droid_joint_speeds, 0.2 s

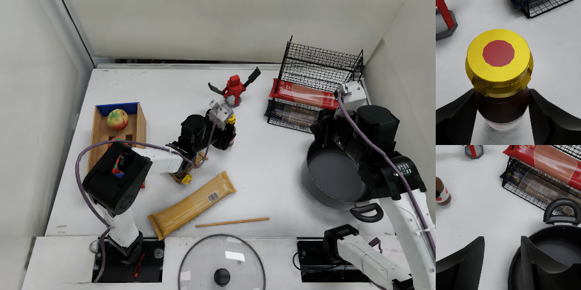R joints 16 49 65 -39 0 0, 269 -226 305, 87 25 -42, 27 -96 0, 36. L joints -34 102 47 37 10 3, 384 6 99, 67 -68 -30, -71 -71 2, 50. Camera -155 46 951, 49 -1 -87, 0 -100 1

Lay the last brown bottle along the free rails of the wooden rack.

[0.00, 0.00, 0.00, 0.00, 0.00, 0.00, 0.59, 0.00, -0.07, 0.07, -0.12, 0.01, -0.02, 0.91]
